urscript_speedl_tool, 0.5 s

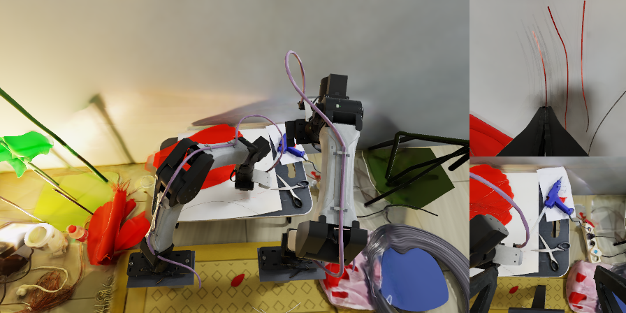R 196 581 458, -4 88 47, 100 1 7, 90. L 24 871 449, 1 100 1, -9 1 -100, 0. Camera 902, -1 83 56, 100 2 0

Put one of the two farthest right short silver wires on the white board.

speedl(in_tool([0.000, 0.000, 0.000, 0.00, 0.00, 0.00]), a=5) # right
rq_move(0) # right
speedl(in_tool([0.000, 0.000, 0.000, -0.01, 0.01, -0.01]), a=5) # left
rq_move(255) # left
